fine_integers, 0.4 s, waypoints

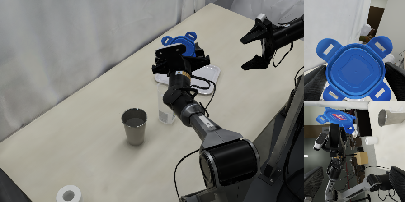R 151 -91 357, 40 89 -22, -13 -19 -97, 99. L 293 39 367, 61 -79 -6, -75 -60 28, 87. Camera -183 667 964, 48 -50 -72, -73 -69 -1
15063,-9111,35707,-17561,4211,-2749,9940,29329,3930,36675,17677,-5746,14452,8735

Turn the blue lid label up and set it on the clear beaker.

14055,-5311,38978,-16455,3832,378,9940,19772,3810,39841,15239,-6355,13104,4647
